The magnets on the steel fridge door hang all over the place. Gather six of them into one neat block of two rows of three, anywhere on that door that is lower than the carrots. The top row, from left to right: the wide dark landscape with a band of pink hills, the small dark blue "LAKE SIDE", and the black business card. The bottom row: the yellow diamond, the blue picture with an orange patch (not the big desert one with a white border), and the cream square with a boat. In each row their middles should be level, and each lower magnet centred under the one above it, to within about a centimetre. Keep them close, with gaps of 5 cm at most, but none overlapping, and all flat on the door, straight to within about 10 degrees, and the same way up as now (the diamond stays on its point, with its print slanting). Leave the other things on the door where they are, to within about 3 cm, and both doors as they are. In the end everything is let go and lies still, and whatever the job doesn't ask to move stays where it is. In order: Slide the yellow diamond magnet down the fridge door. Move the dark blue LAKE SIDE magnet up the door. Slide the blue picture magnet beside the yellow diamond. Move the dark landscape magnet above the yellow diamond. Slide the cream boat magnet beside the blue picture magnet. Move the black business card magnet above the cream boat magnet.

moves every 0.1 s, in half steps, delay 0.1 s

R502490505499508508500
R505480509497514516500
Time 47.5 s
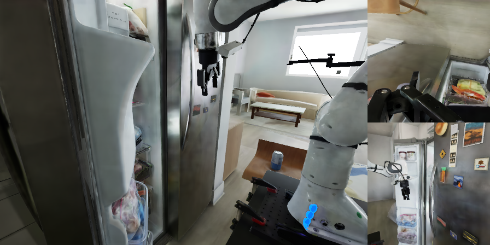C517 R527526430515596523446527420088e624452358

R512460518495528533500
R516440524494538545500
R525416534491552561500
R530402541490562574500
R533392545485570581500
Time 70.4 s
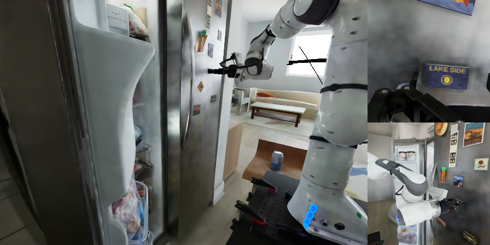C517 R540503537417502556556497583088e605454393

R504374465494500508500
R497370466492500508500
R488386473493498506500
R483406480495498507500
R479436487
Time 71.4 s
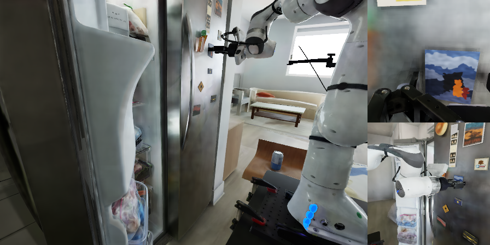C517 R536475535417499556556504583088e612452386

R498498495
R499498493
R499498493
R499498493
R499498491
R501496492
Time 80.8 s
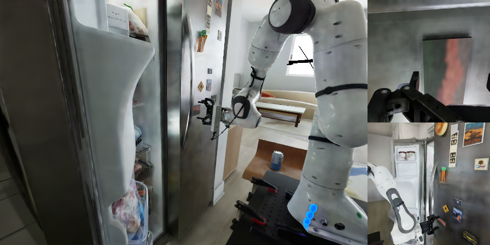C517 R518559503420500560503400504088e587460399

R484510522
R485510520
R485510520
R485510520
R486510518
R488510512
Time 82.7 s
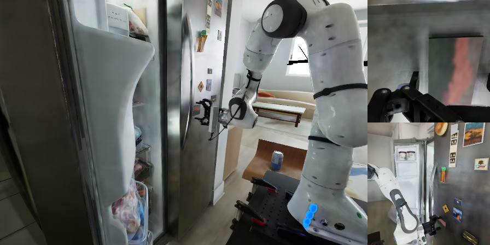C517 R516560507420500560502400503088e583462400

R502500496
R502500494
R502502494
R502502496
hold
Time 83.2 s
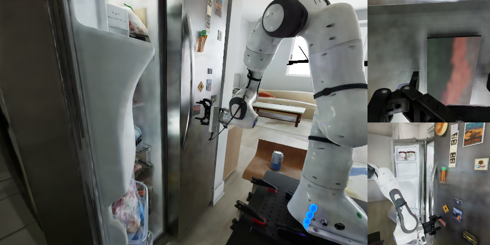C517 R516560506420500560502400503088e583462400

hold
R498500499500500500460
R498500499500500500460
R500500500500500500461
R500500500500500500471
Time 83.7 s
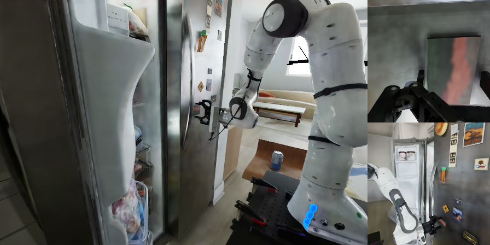C517 R516560506420500560502400503069e583462400

R500500500500500500481
R497500501500500500485
R497500501500500500485
R499500502500500500485
R506500496
R513500490
R524488484
R538478477
R548448479
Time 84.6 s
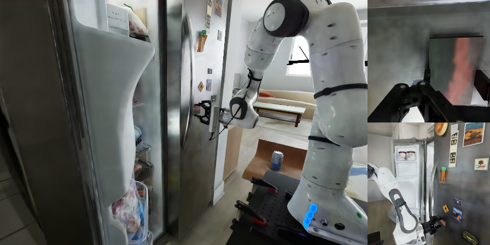C517 R517559505420500560503400503060e585461399

R557422483
R557386494
R553356503
R547332513501500498490
R540318519
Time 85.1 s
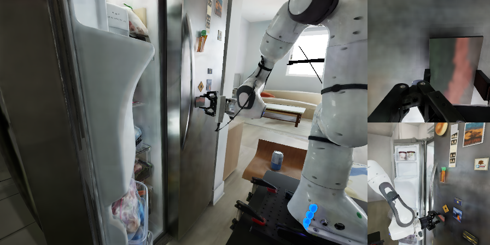C517 R524544505420500560502400503060e600455392

R529324528
R519338532
R506370533
R494396534
R483430534
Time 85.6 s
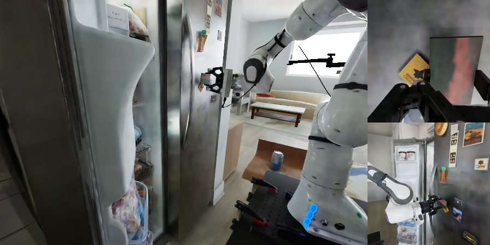C517 R529513508420498560504400502060e620452380

R475452537498498495490
R472478536498498495490
R470494535498500495490
R473508532499500493490
R474512530497500492490
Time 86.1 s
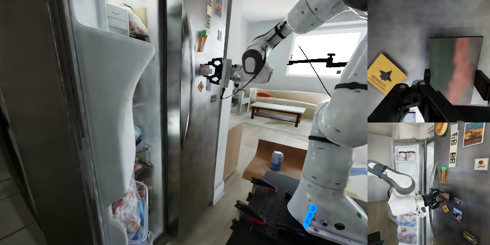C517 R527503511419497559505400501060e621452380

R480512526496500494490
R484508523498500495490
R486508522
R487506521
R488506519
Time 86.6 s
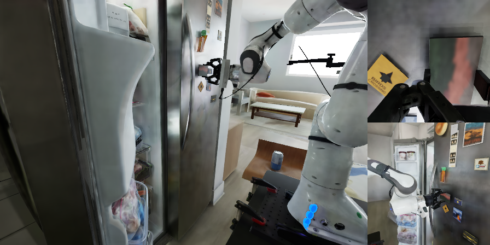C517 R525504513419498559504400502060e618452381

R488508517
R493508512
R499506508
R505504504
R506502502
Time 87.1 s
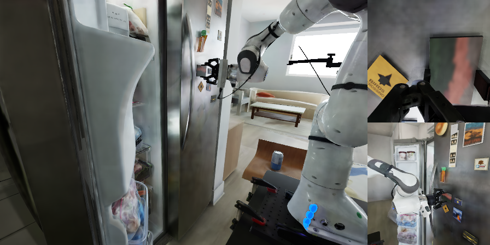C517 R523504515419500558502400502060e615452382

R506502502
R506502501
R506502501
R504500500
hold
R502498496
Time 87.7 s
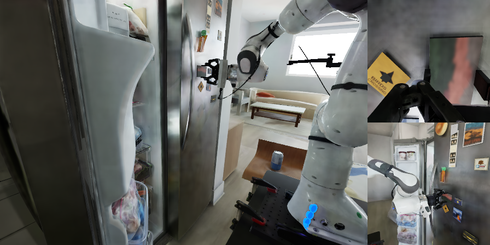C517 R523505515419500559501400502060e615452383

R502496496
R502496496
R502496496499500502528
R502496496499500502528
R502496496499500502527
R500496496500500500517
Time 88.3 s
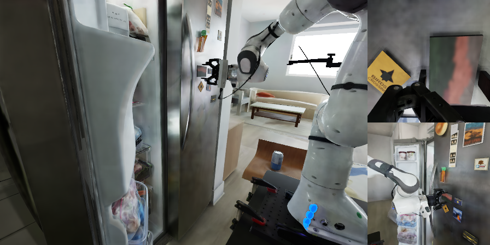C517 R524505516419500559501400503075e615452382

R505496487500500500508
R513498479
R537490474
R558484470
R577454492502496501500
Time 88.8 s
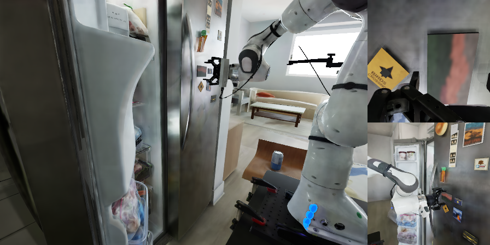C517 R527504515420501560501400503088e618452381

R589428512
R590400545501494503500
R586382574
R572372600502494501500
R557372617503494499500
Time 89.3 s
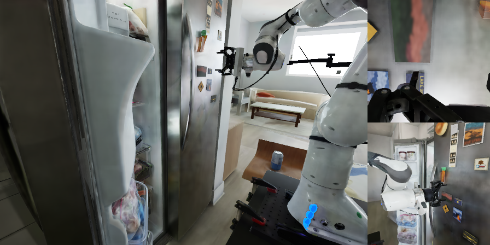C517 R544488520419500558501400502088e625452377

R538380629501492498500
R527388642500492496500
R511404642499490493500
R500416639499492491500
R488436625499492491500
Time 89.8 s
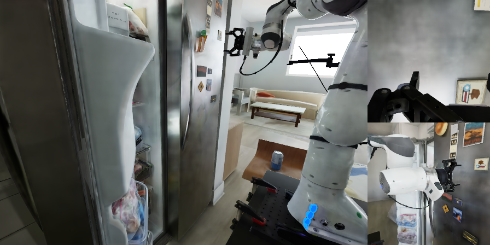C517 R557461540417496556505400500088e616453386

R479450611500492489500
R473466589499492491500
R473472573501494494500
R472482555502494496500
R472488540501494498500
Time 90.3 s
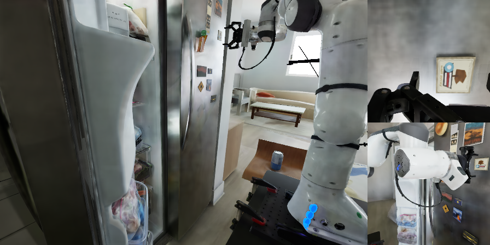C517 R556452555416500555501400501088e603457400

R476492527
R480494517
R485494511
R486496507504494500500
R487496505504494502500
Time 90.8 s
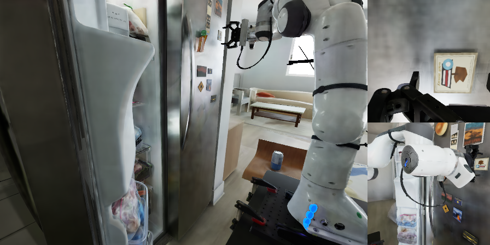C517 R555451559416501554500400502088e600459404

R489500506
R491502505
R494500504
hold
hold
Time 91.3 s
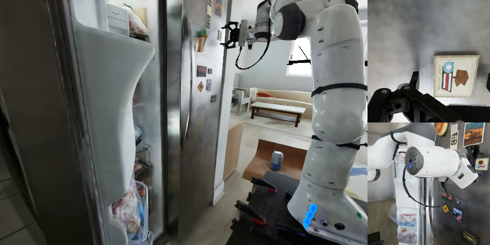C517 R553451560415500552501400501088e598460406

R503498497
R503500497
R502500496
hold
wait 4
R500500496500500500460
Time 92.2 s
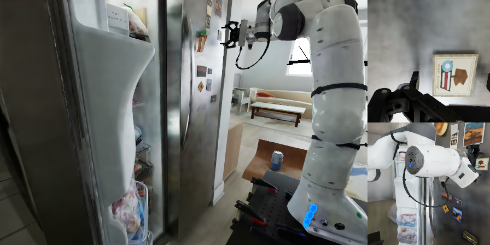C517 R553451560415500553500400500088e598461407

R500500496500500500460
R500500496500500500460
R500500496500500500465
R500500496500500500475
R499500497500500500485
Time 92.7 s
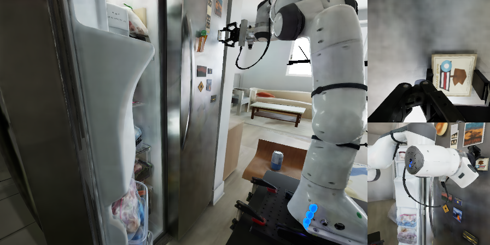C517 R553451560415500553501400500055e598460406

R499502497500500500485
R499502497500500500485
R508502492
R514502488
R526514480
R539528475
R542562472
R539590471
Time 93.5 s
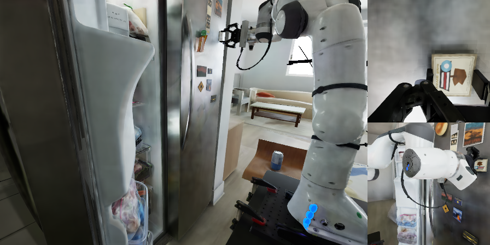C517 R556453558415499553501400500055e600459405

R526626470
R514648471
R504668476
R502676481
R500682489
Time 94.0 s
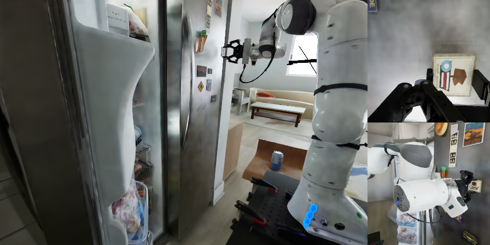C517 R559478554415501553499400501055e602458403

R502684496502502501490
R499674508
R496662514
R493634521
R492614525
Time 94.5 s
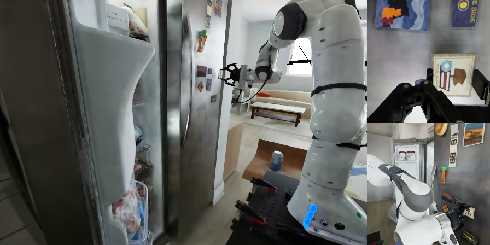C517 R557514550415501553500400501055e598462408

R489584530
R488564534
R488538534
R489518537
R492506538
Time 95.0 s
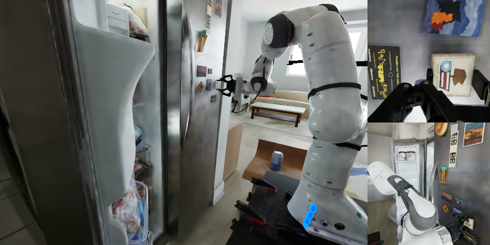C517 R553526551415501553500400501054e594466414

R497500538
R503502534
R506506531
R509506530
R509508530
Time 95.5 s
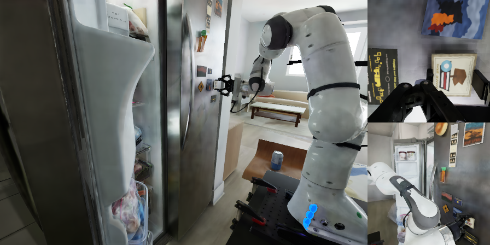C517 R551526552415500552500400500054e593467415

R509506530
R508508527
R505506519
R504504510
R503500503
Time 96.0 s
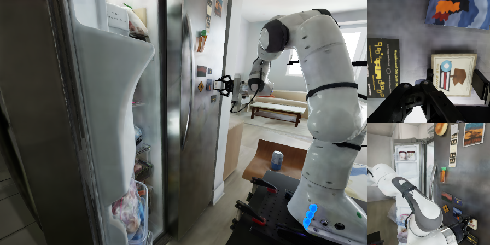C517 R552527556415500553499400500054e592468417

R504496500
R508496497
R508496497
R507498494
R505498493
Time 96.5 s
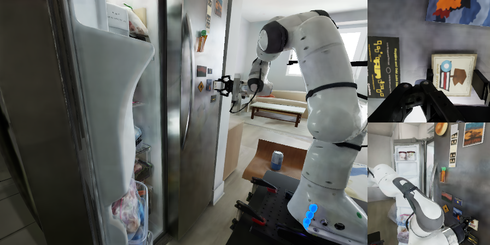C517 R552527557415501553500400500054e592469418

R502498494
R501498494
R501498494
R501498494
R501498494499500502534
R501498494499500502534
R502498494500500500533
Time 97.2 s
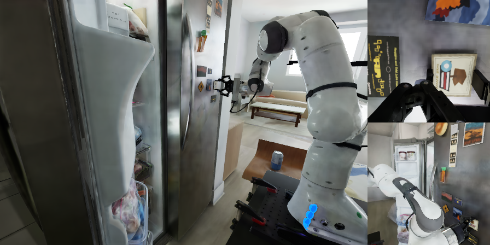C517 R552527557415500553500400501060e592469418

R499498493500500500523
R500504489500500500513
R505510487
R509532484
R512550481
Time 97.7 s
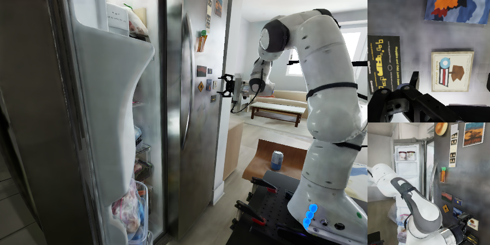C517 R554527556416500554501400502088e593468417

R507580483500500500500
R500606489
R488610502500500500500
R480606511
R474582521
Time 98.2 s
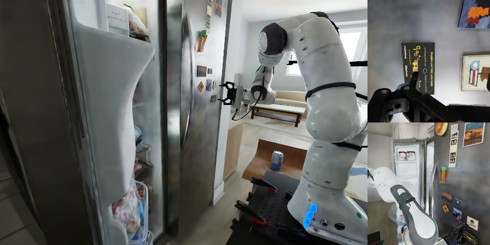C517 R556541551416500554503400505088e592470420

R471558527
R472534529
R476520531505500498500
R484514528505500498500
R489514526
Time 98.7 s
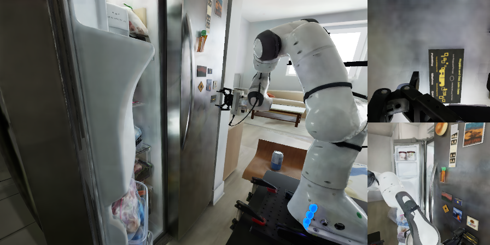C517 R552549552415500553503400506088e590475423

R492514525
R494514525
R492514525
R493514521
R494514515
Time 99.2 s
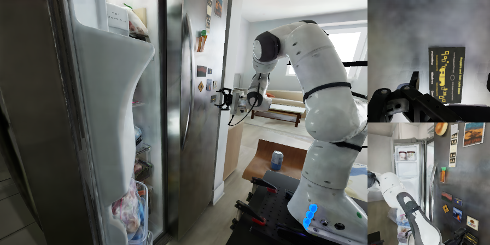C517 R551549553415500553503400505088e590476424

R496508509
R500502504
hold
R503494499
R502496496
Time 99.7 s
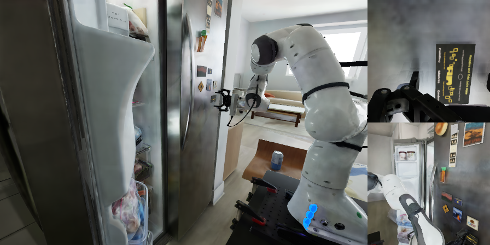C517 R551551555415500553502400503088e589478426

R502496496
R500498496
R500498496
R500498496
R500498496
R500498496
R500498496500500500460
R500498496500500500460
R500498496500500500460
R500500496500500500460
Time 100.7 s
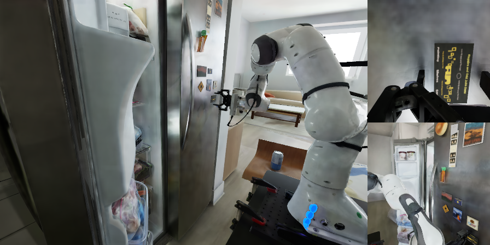C517 R551550555415500553502400503069e589478426

R500500496500500500468
R500502496500500500479
R499500497500500500485
R502500496500500500485
R508500492500500500485
R516500487
R530490480
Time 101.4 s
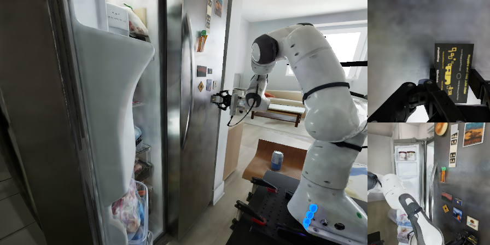C517 R551550555415500553503400503047e589477426

R545478476
R550442475
R551410476
R540370482501498498490
R527346488
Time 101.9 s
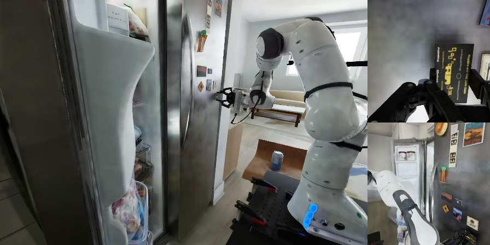C517 R557543552416499554502400502047e593472421

R511338494498498499490
R501342498
R489368506
R481390514494496498490
R473424523494496498490
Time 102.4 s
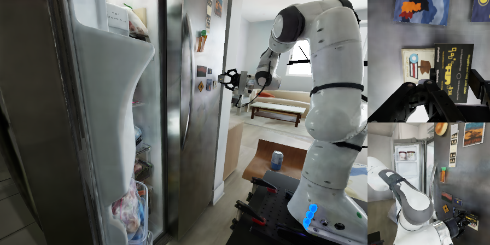C517 R559514551416497555502400499047e600462410

R468448530493496497490
R467476532493496497490
R467492532493496495490
R472502529493498495490
R477508529493498495490
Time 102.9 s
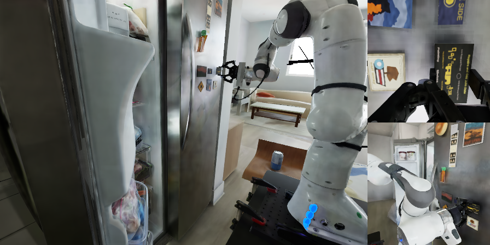C517 R555504553416497554502400499047e601460407

R482510527494498498490
R487508525494496498490
R491508527494498498490
R492506525494498498490
R492506525494498498490
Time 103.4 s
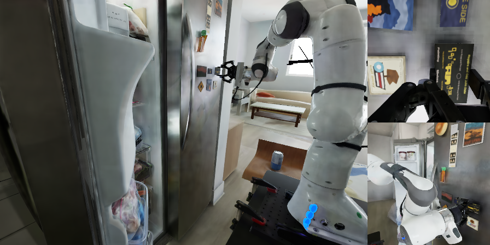C517 R553504553416498554502400499047e600461407

R495504522
R497504516
R502502512
R505500504
R509500499
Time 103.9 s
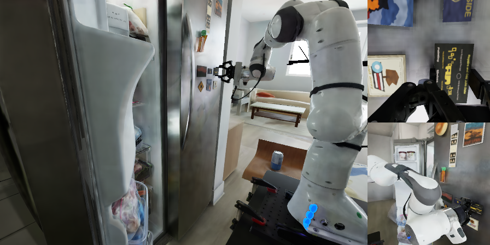C517 R552505557415500553500400502047e598462410

R506500496
R505500493
R505498493
R503498493
R501498492
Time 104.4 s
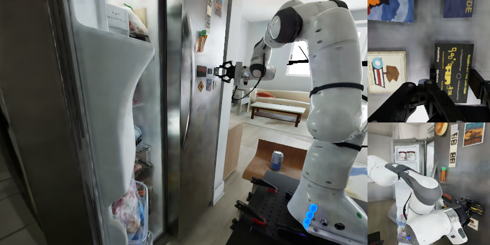C517 R552505557416501554500400502047e598463410

R501498494
R499498493
R501498494
R501498494499498502540
R501498494499500502540
R501498494501500503540
R497498492501498503530
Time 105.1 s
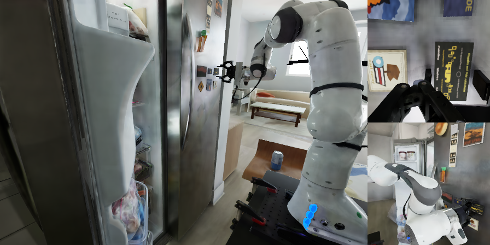C517 R553505557416501554500400502063e598463410

R503498488501498503520
R513498484502498501510
R536498472
R558498460
R587496444
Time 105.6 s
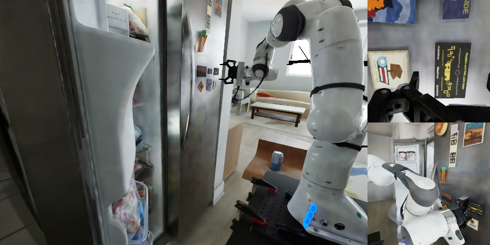C517 R556505554415501553501400503088e600461408

R606494430
R602494428
R589492434
R561492448
R538494462
